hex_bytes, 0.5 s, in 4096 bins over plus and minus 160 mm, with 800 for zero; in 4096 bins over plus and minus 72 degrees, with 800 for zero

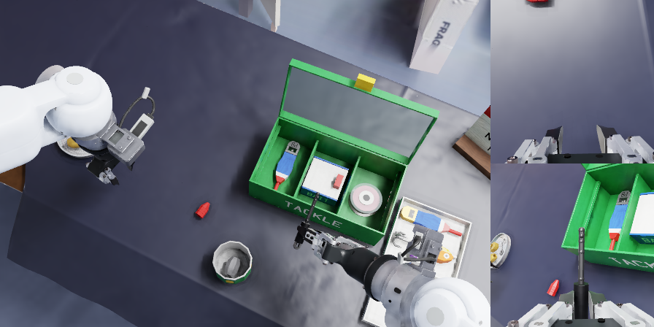R 101 873 238, -54 63 56, 77 64 1, 15. L -238 955 371, 0 100 0, -59 0 -81, 36. Camera 1026, 0 92 38, 100 0 0

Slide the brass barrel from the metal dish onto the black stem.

800800800800800800FFF1F776F84A80080844196C
